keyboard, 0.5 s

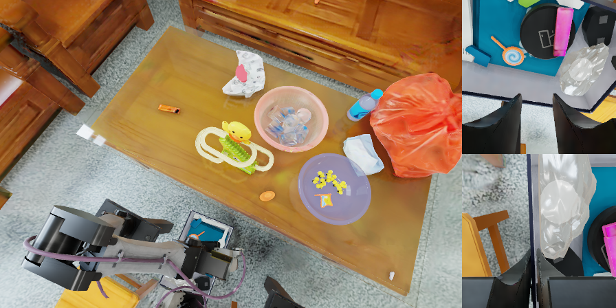R -156 888 -231, -59 77 24, 38 0 92, 4. L -114 798 -89, 10 99 -10, -7 -9 -99, 33. Camera 986, 0 95 32, 100 0 0

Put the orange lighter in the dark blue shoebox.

R> x4 L> a39 r56 w120 i2 e2 j3 z15
